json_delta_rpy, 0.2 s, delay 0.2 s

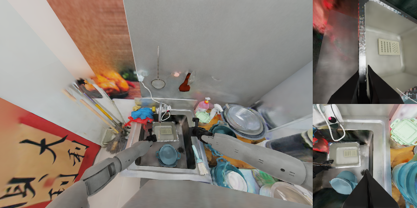R 447 -235 383, 54 0 -84, -1 -100 -1, 0. L 488 85 74, 53 -24 -81, 4 -95 31, 14. Base. Camera 161 57 1092, 62 0 -79, 1 -100 0

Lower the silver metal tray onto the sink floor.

{"left": {"position": {"x": -0.3, "y": 0.8, "z": -0.1}, "rotation": {"roll": 0.1, "pitch": 0.0, "yaw": -0.1}, "grip": 0.00}}
